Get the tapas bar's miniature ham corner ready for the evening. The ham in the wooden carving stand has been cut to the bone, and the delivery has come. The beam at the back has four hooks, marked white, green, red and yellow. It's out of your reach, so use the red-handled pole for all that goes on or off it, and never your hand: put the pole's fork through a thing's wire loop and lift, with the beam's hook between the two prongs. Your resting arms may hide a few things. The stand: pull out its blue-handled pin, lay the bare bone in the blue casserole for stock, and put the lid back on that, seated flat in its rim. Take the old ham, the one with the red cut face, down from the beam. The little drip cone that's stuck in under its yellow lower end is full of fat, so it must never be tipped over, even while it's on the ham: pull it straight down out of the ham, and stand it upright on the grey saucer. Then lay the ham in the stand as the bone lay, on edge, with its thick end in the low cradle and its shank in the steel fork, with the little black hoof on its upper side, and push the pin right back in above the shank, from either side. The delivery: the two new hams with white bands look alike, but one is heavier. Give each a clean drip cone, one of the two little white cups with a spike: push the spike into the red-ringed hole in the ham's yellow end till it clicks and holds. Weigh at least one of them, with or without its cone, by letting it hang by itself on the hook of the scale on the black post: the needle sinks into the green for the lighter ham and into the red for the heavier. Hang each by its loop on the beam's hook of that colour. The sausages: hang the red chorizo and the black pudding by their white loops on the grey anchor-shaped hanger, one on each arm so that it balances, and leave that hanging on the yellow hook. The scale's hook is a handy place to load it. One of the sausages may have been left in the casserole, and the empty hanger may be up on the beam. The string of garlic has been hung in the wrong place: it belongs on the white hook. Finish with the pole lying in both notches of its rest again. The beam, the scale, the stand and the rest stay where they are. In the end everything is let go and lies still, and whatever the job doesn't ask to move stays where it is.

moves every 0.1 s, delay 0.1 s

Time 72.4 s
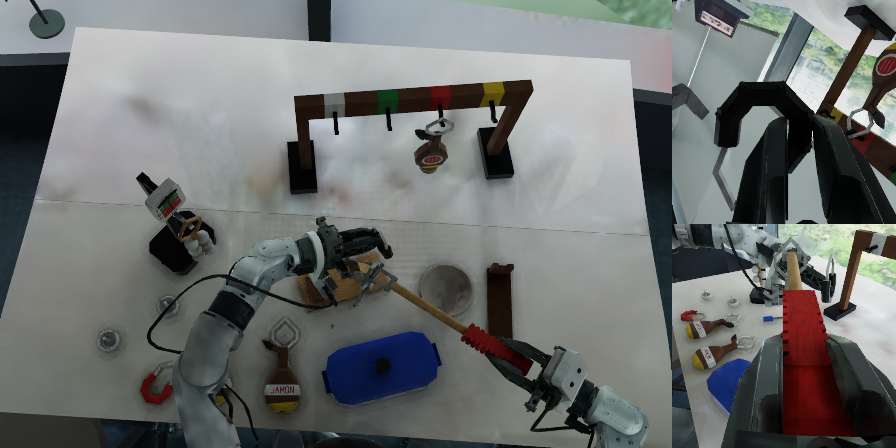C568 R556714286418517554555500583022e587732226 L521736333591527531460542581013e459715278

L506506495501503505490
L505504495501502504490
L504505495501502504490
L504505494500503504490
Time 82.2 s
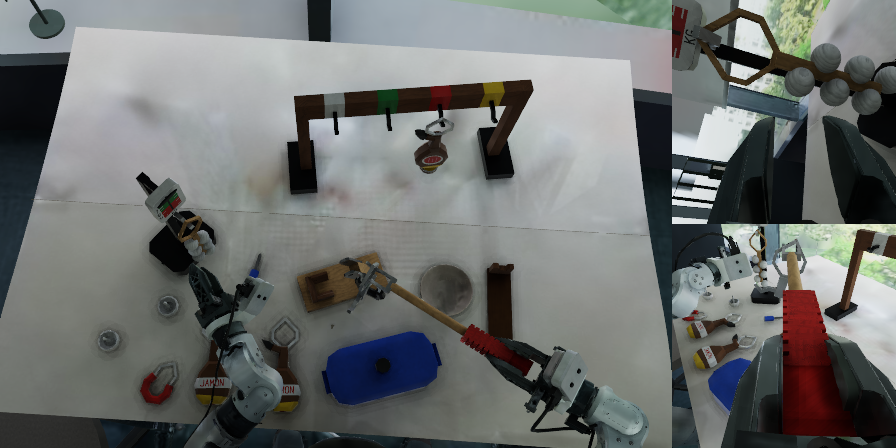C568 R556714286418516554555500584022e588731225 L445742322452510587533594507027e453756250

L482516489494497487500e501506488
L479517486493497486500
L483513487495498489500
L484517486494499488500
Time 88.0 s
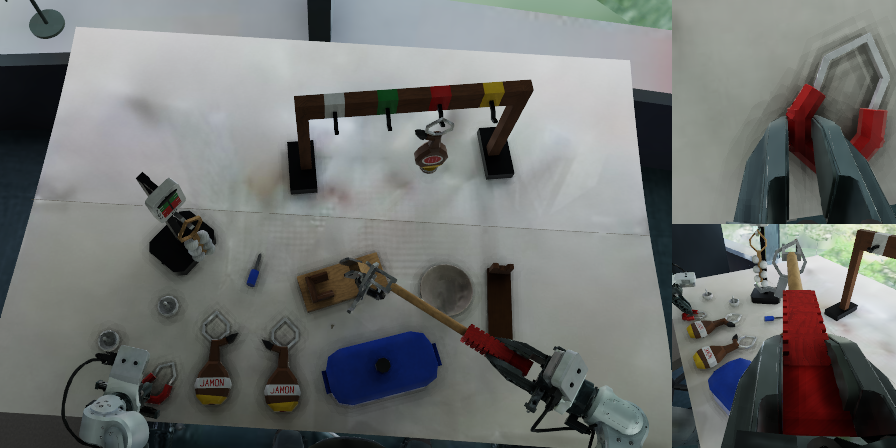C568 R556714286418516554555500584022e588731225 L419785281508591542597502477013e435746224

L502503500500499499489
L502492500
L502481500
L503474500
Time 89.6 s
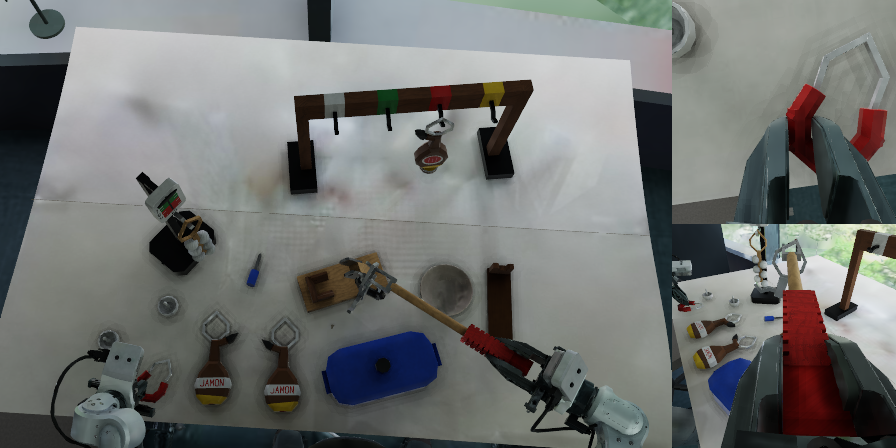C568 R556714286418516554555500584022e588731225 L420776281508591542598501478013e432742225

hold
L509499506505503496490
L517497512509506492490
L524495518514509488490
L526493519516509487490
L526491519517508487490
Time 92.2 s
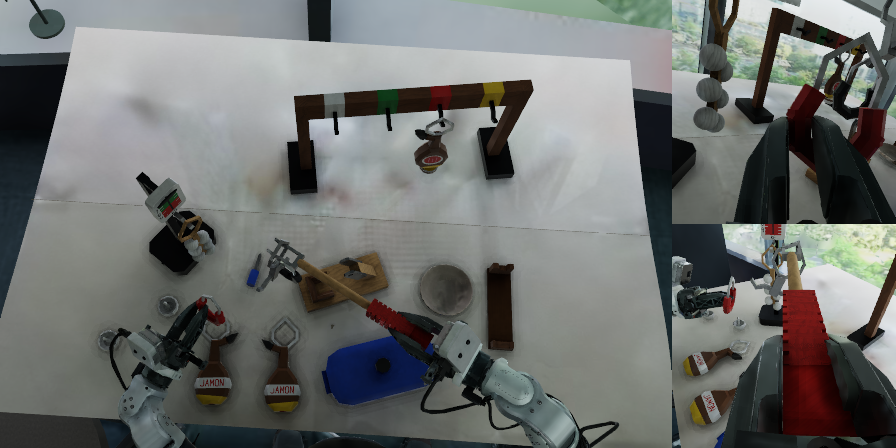C568 R521713295418517554555499584022e583731246 L450744309549483585582475448012e457762236

R473501505 L507488505509501492490
R477501505 L508489505508501493490
R482500504 L508491505507501494490
R485499503 L508492504506501495490
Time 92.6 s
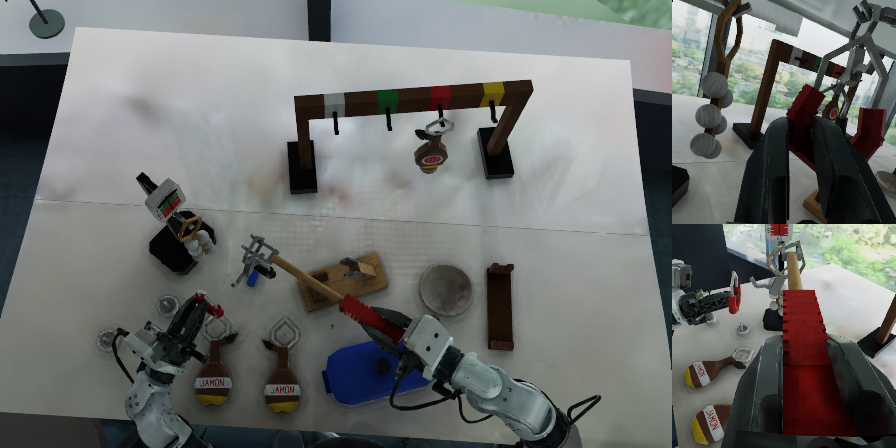C568 R512714296418518554555499584022e580731253 L450740310545471585581473448012e460763238

R488498502 L507492504506502495490
R489497502 L507492504506502495490
R490497502 L508492504505502495490
R490496503 L508492503505502495490
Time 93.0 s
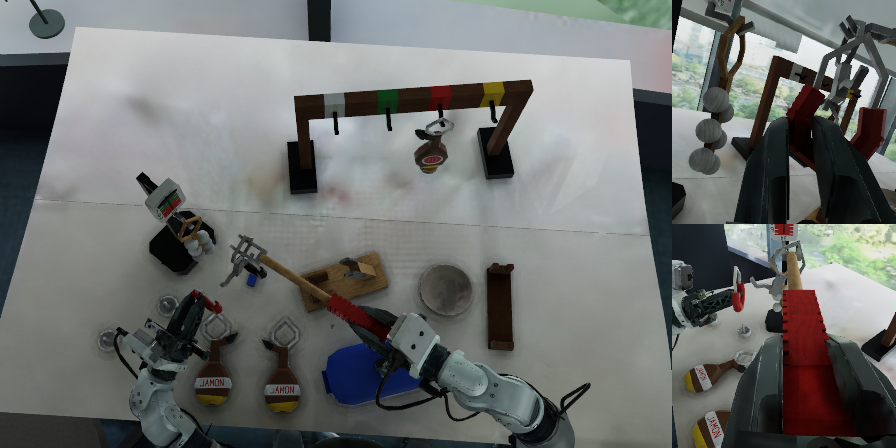C568 R508714297418518554554499584022e578730256 L449738311542465584581472448012e462763240

R491496503 L508492504505502495490
R493496502 L508493503505502496490
R495497501 L509496503503503498490
R497496501 L509497502502503499490
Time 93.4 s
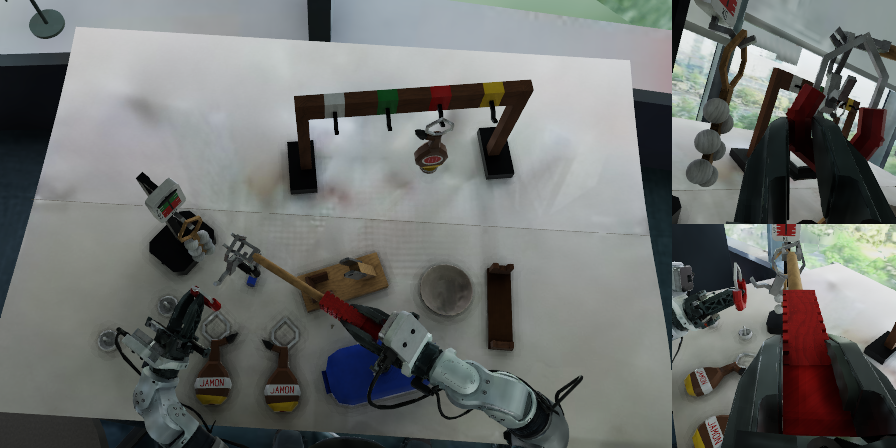C568 R506715298418519554554499584022e577730258 L449737312539460583580471448012e464763241

R498495501 L510497503502503499490
R498495501502499502490 L510496502502503499490
R498495501502499502490 L510497502502504499490
R499496501 L508497502501503499490
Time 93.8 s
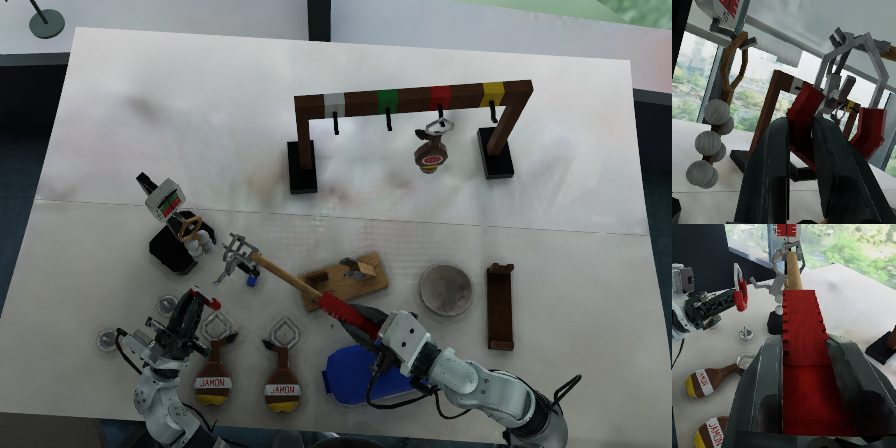C568 R506714298417518553554500584022e576731258 L449737312539459583580471448012e464763241

R500497501 L506498501
L504499501
L502499500
hold
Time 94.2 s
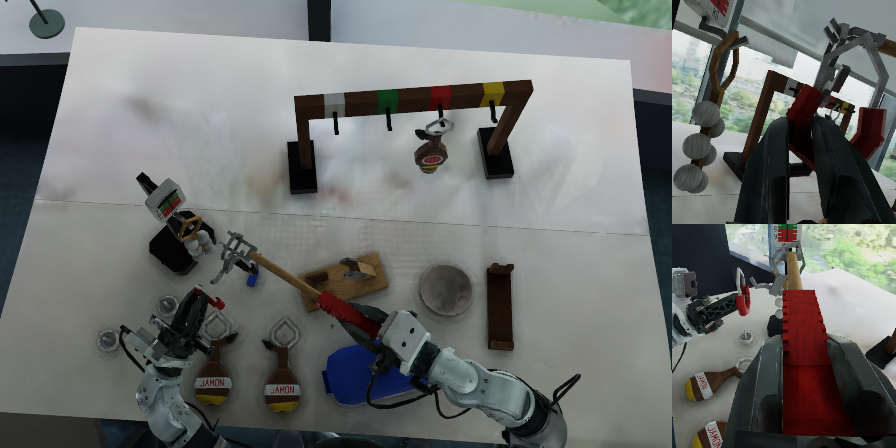C568 R505714298417517553554499584022e576731258 L451736312540458582579470446012e464763241

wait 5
L502498504499498501490
L504495508498495502490
L507495512499496502490
L509498515
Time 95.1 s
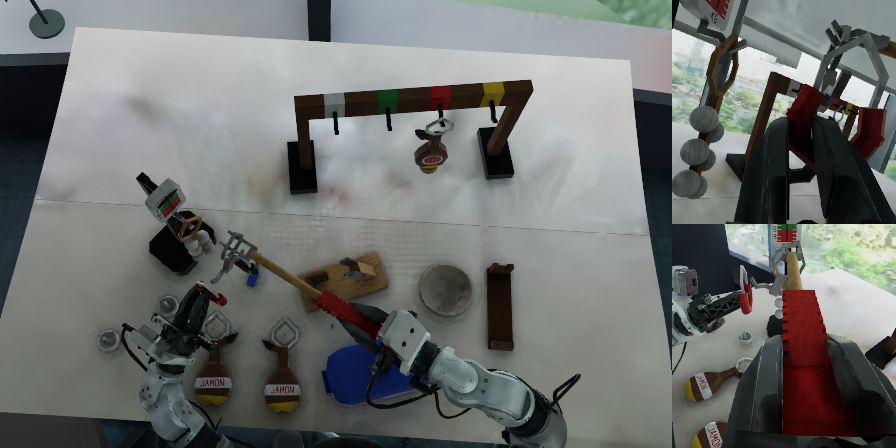C568 R505714298417517553554499584022e576731259 L452735314538459583581471449012e465763242

L507504513
L505510510
L502515506
L501516503
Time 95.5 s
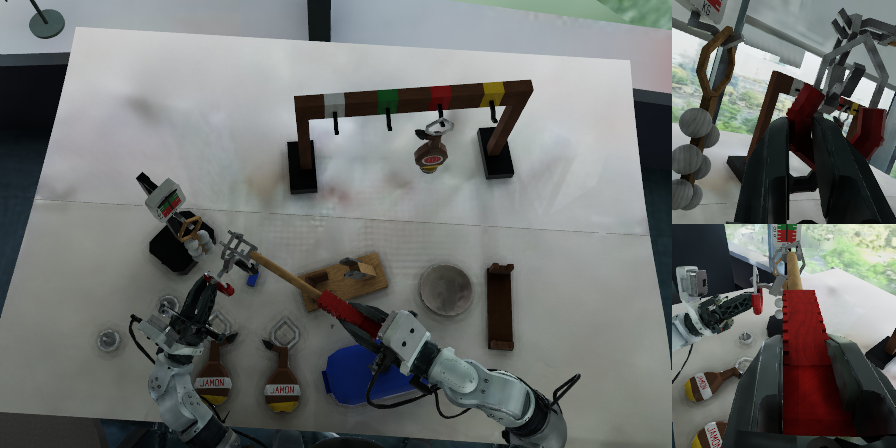C568 R506713298417517553554499584022e576731259 L454736317537459583581471450012e467763244

L501515503
L502514503
L503512505
L505509507
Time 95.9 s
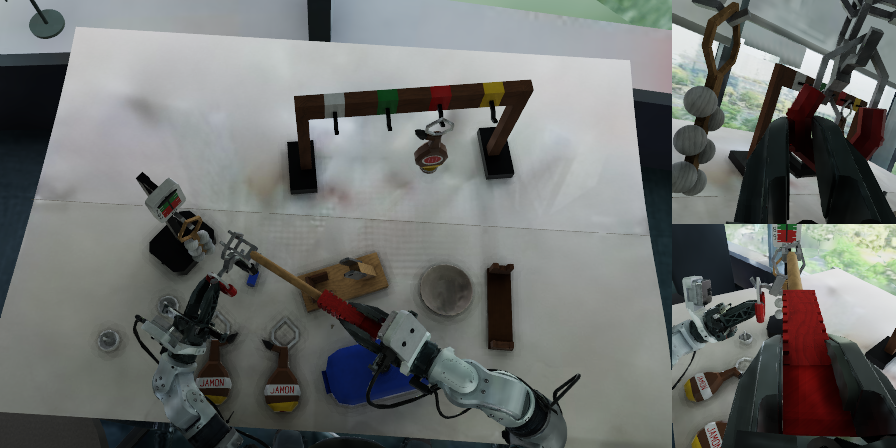C568 R506713298417517553554499584022e576731259 L454740318537459583581471450012e468763244

L504506505499500501516
L503503503499500501516
L502502502499500501511
L501502501
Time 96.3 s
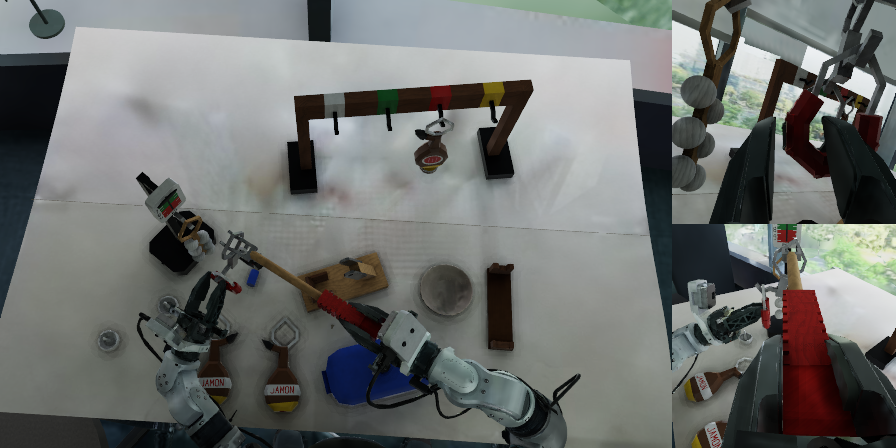C568 R506713298417517553554499584022e576731259 L455741319537460584582472450026e468763244

L501502501
L501502501
L498505494
L495508487
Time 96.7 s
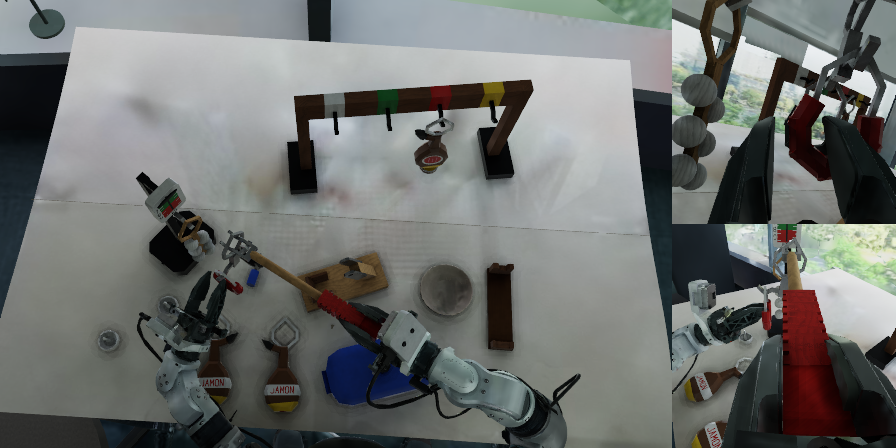C568 R506713298417517553554499584022e576731259 L455742319538460584582472450027e468763244

L495506488
L494503487
L493504487
L493505486
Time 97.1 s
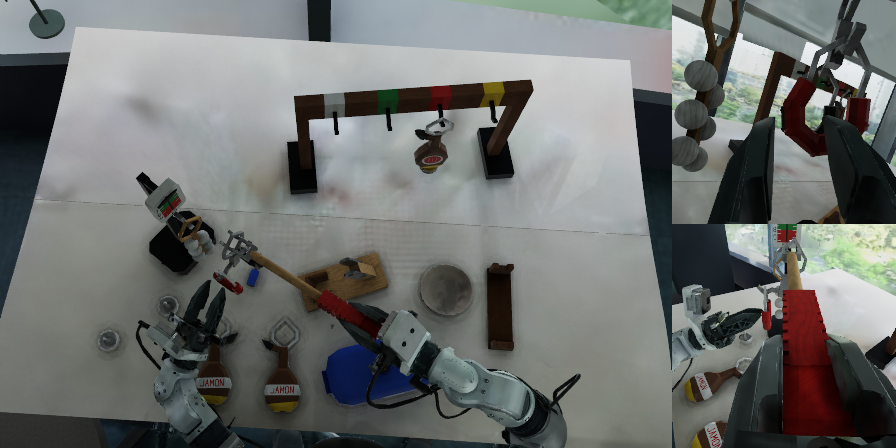C568 R506713298417517553554499584022e576731259 L455744316539461584581472449027e468764241

L493504488
L495502492
L495502492
L495502492
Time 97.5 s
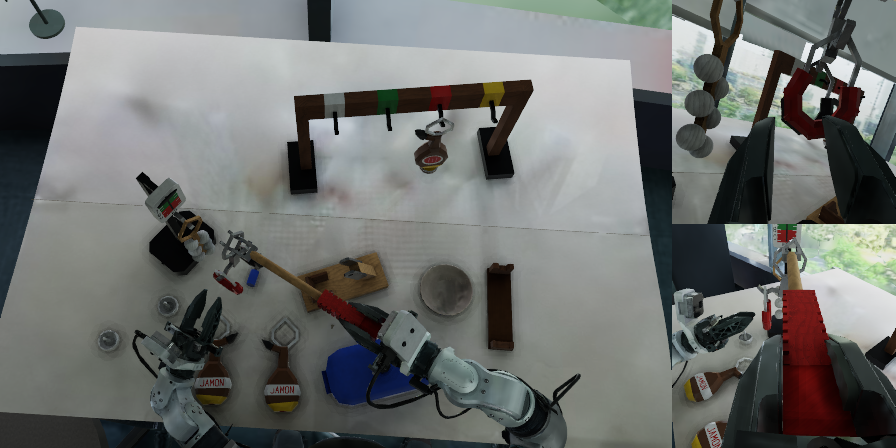C568 R506713298417517553554499584022e576731259 L453746312539461583581472449027e468764239

L494503491
L494503491
L494503492
L495502494
